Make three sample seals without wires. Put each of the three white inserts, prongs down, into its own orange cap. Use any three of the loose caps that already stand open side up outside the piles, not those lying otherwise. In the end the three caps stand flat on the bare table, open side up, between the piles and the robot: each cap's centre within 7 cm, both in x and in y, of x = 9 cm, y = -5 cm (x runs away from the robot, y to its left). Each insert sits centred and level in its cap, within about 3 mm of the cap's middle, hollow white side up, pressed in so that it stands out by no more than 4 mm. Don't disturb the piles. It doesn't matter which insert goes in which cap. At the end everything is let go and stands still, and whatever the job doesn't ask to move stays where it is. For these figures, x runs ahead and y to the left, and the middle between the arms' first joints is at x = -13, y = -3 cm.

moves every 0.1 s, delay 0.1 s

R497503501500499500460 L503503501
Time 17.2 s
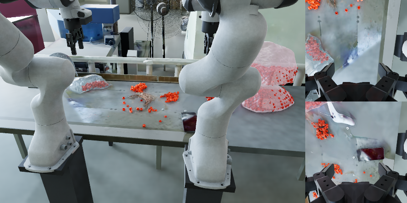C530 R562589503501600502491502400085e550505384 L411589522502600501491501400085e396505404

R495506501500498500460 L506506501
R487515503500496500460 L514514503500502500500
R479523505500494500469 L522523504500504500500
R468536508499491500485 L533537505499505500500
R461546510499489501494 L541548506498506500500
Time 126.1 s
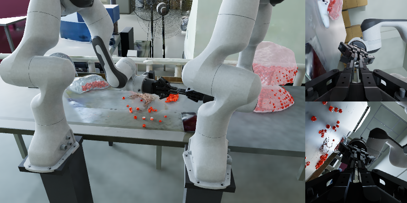C530 R533629499407500538478418447005e582511457 L530629500593500463494401484009e417526499

R497499499 L500499499500500500491
R497499499
R497499499 L500499498
R497499499 L500499498
R497499499 L500499498
R497499499 L500499498
R497499499 L500499498
R497499499 L500499498
R497499499 L500499498
R497499499 L500499498
R497499499 L500499498
R497499499 L500499498
R497499499 L500499498
R497499499 L500499498
R497499499 L500499498
R497499499500499500531 L500499498
R497499499500499500531 L500499498
R497499499500499500530 L500499498
R498498498500499501517 L500500498
R500499499500500501505 L501499498
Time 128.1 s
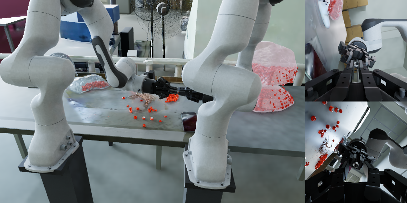C530 R532629498407500537478418447034e581511457 L530629500593500463494401484009e417526499

R503500500
R505500501
R505500501
R505500501
R505500501
R505500501
R505500501
R508500499
R511500498
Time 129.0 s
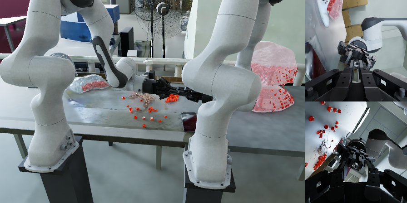C530 R532628498407500537479418447036e581511457 L530629499593500463494401484009e417525499

R518501493 L496499502500500500491
R524501489 L492499503501501500491
R534501484 L482499504505504503491
R542501482 L472500505509507505491
R544501482 L461501503517513509491
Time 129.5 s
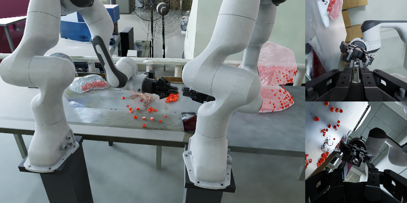C530 R539628496408500539477418447036e583511455 L529629500593501462494402483009e417524498

R543502483 L454502500522517513491
R533504486499497501500 L451503496529522518491
R525505489498496501500 L451503493534525521491
R514506493497495501500 L449504490539528523491
R507506495497495502500 L448505489542530525491
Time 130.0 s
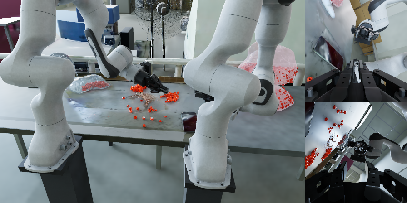C530 R552627491409500541475420446036e588511451 L516630501580528447501411454009e415515487

R503506496497495502500 L446511488545532526491
R502505496497495502500 L444516489547532527491
R502505496497495502500 L444523491547532526491
R502505496497495501500 L443528492546532526491
R502505497497496501500 L446533493543531524491
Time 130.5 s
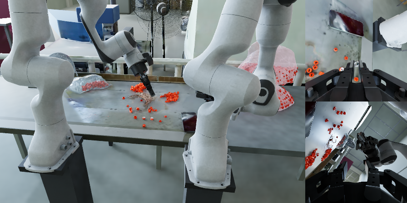C530 R553627490408500540477419446036e589511451 L499634497542577452496449414009e417503465

R501504499498498501500 L450535494540529522491
R500502499 L456537495535526519491
L462537496531523517491
L470535497524519513491
L479534497518515509491
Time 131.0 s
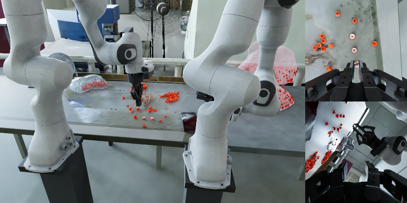C530 R554629490407500537479418447036e590513453 L482647496507599487473489404009e418500455

L488531498510511504491
L496531499505507501491
L501529499501504500491
L503527499
L504522498498502500491
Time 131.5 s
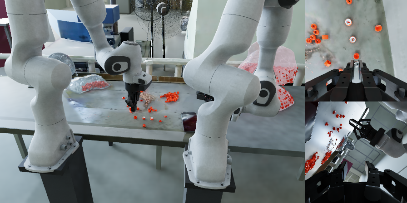C530 R554629490407499537479418447036e590513453 L477654496499600501465501406009e419501458

L506518499498503499491
L507514500499503499491
L508511501
L507510501
L507510501
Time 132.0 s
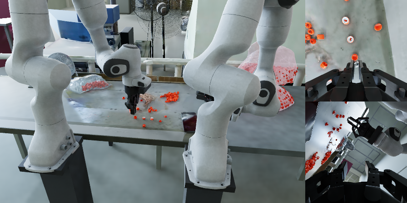C530 R553629490407499537479418447036e590513453 L476657495499600501465500406009e421503462

L507510501
L507510501
L507510501
L506508500
L504505500
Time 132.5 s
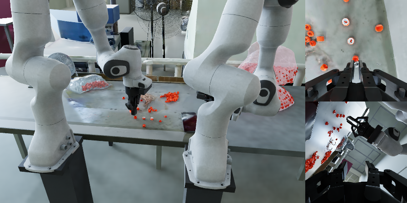C530 R554628490407500537479418447036e590513453 L477659495500600501463501407009e422504463

L502502501
hold
L499497501
L498496500
L498496500
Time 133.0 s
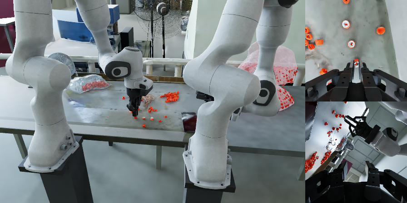C530 R553628490407500537479418447036e590512452 L479661495500600499463499407009e423505466

L498496500
L498496500
L498496500
L498496500
L498496500
L498497500
L497497499
L497499498
L497500497
L497500497
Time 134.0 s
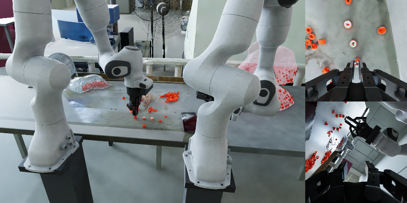C530 R553628490407500537479418447036e590512452 L479660496500600500463500407009e423504465

L498500498
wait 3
L500501500
L500502500
L500503500
L500503500
L500503500
L500503500
L500503500
L500503500
L501503500
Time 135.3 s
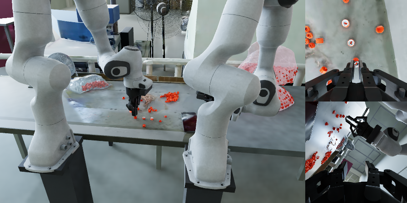C530 R553628490407500537479418447036e590512452 L478660495500600500463500407009e422504465

L501503501
L501503501
L501503501
L501503500
L502503500
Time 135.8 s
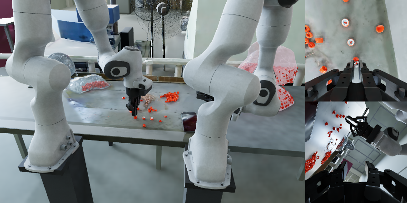C530 R553628490407500537479418447036e590512452 L478660495500600501463500407009e422504465

L502503500
L502502500
L502502500
L503501501
L503501501
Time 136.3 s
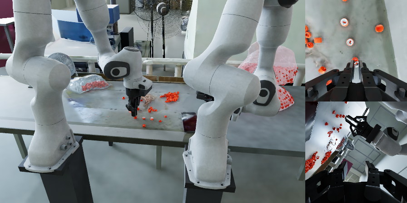C530 R553628490407500537479418447036e590512452 L478660495500600500463500407009e423505465

L502500502
L502500502
L502500502
hold
hold
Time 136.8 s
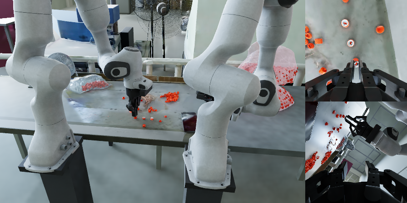C530 R553628490407500537479418447036e590512452 L478660495500600500463500407009e423505466

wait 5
L500501500
L500502500
L500503500
L501503500
L501504500
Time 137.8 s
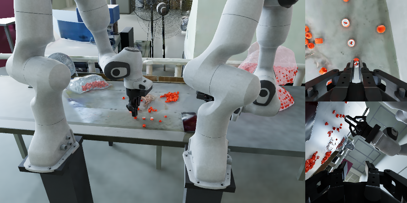C530 R553628490407500538479418447036e590512452 L478661495500600500463500407009e423505466

L501503499
L501502499
L502501499
L502500499
L502499500
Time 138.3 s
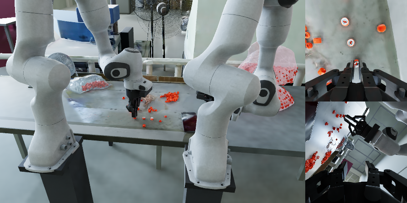C530 R553628490407500537479418447036e590512452 L478662495499600500463500407009e424506467

hold
hold
hold
hold
L500500500500500500515
L500500500500500500515
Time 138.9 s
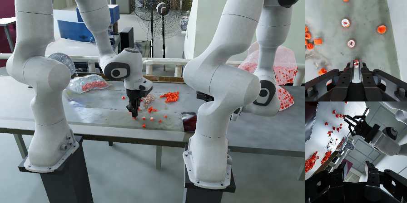C530 R553628490407500537479418447036e590512452 L478662495500600500463500407009e424506467

L500500500500500500515
L500500500500500500506
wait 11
L500499499
L500498499
L500497499
L500496499
L500496499
L500496499
L499496499500500500476
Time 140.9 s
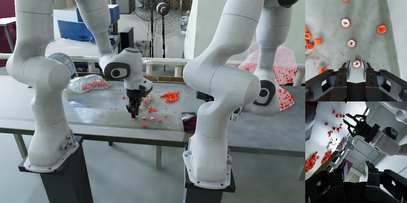C530 R553628490407500537479418447036e590512452 L478662495500600500462500407023e424506467

L499496499500500500476
L499496499500500500478
L499496499500499500493
L498497499
L497497501
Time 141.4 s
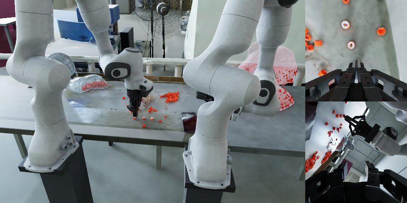C530 R553628490407500537479418447036e590512452 L479662495500600500463500407001e424506467

L496497501
L496497501
L496498501
L496499500
L497499499
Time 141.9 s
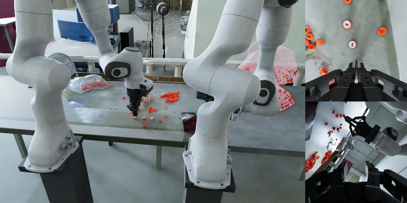C530 R553628490407500537479418447036e590512452 L479661496500600500464500407001e423505467

L497500498
L498500498
L499502499
L500503500
L501504500
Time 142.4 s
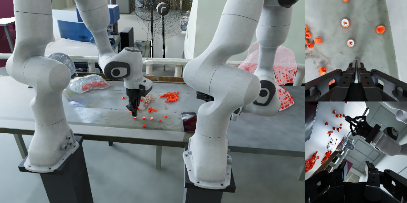C530 R553628490407500537479418447036e590512452 L478661495500600500463500407001e423505466

L501505501
L501506501
L501507501
L502507501
L502507501
L503507501
L503507501
L503507501
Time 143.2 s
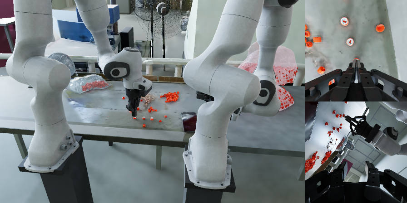C530 R553628490407500537479418447036e590512452 L477661495499600500464500407001e423505466

L504507500
L504507499
L504507498
L504505499
L503504499
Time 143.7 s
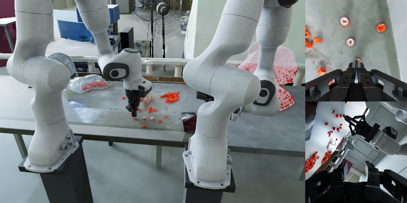C530 R553628490407500537479418447036e590512452 L477662495500600501462501407001e424505467

L503504499
L503500499
L503496499
L503487499
L502477500
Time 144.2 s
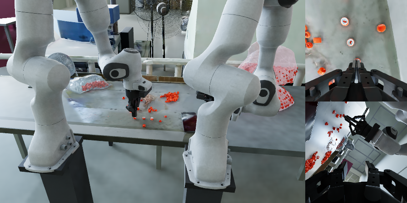C530 R553628490407500537479418447036e590512452 L478662495500600501463501407001e424505466

L501465501
L498454505
L495447507502502502540
L492444507502502502540
L491449504502502502540
